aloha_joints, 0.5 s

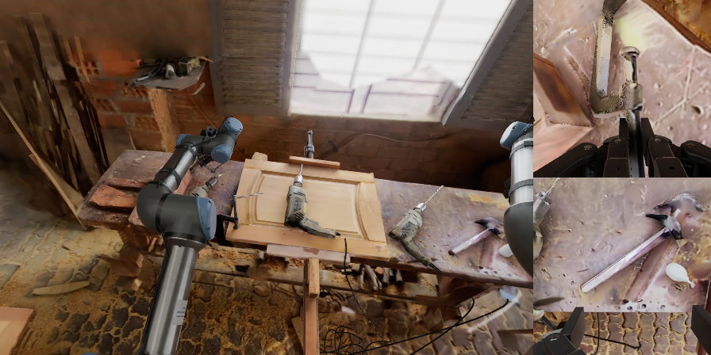R joints -121 -119 -62 -87 91 -26, 536 -863 291, 5 -1 -100, -10 -99 0, 88. L joints -97 -159 -30 -76 124 -47, 897 295 56, 13 54 -83, 68 -66 -32, 13. Camera -111 2 995, 70 -1 -71, 2 -100 3
[-1.685, -2.772, -0.531, -1.329, 2.159, -0.816, 0.14, -2.116, -2.072, -1.079, -1.519, 1.595, -0.461, 1.00]

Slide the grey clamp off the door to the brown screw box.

[-1.685, -2.798, -0.562, -1.277, 2.158, -0.814, 0.00, -2.116, -2.072, -1.079, -1.519, 1.595, -0.461, 1.00]
